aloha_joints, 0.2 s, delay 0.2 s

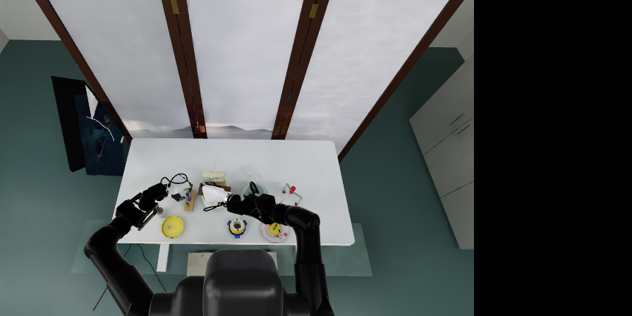R joints 100 -1 -27 68 -130 -10 -5, 469 84 160, 33 2 -94, -3 100 1, 15, tips -52 131 176, -58 171 194, -58 128 143, -77 133 132, -96 140 122. L joints -74 41 7 -68 93 -7 -12, 479 216 94, -17 -30 -94, 83 -56 3, 31, tips 38 113 198, 41 178 210, 43 126 150, 64 130 145, 85 133 139. Camera 22 -6 1269, 49 -1 -87, 0 -100 1
[-1.293, 0.722, 0.127, -1.189, 1.618, -0.123, -0.207, 0.32, 0.038, 0.113, 0.198, 0.041, 0.178, 0.210, 0.043, 0.126, 0.150, 0.064, 0.130, 0.145, 0.085, 0.133, 0.139, 1.738, -0.025, -0.466, 1.195, -2.270, -0.181, -0.086, 0.16, -0.052, 0.131, 0.176, -0.058, 0.171, 0.194, -0.058, 0.128, 0.143, -0.077, 0.133, 0.132, -0.096, 0.140, 0.122]

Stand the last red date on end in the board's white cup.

[-1.265, 0.694, 0.132, -1.152, 1.624, -0.097, -0.214, 0.39, 0.038, 0.113, 0.198, 0.041, 0.178, 0.210, 0.043, 0.126, 0.150, 0.064, 0.130, 0.145, 0.085, 0.133, 0.139, 1.719, -0.015, -0.473, 1.180, -2.278, -0.191, -0.094, 0.00, -0.052, 0.131, 0.176, -0.058, 0.171, 0.194, -0.058, 0.128, 0.143, -0.077, 0.133, 0.132, -0.096, 0.140, 0.122]
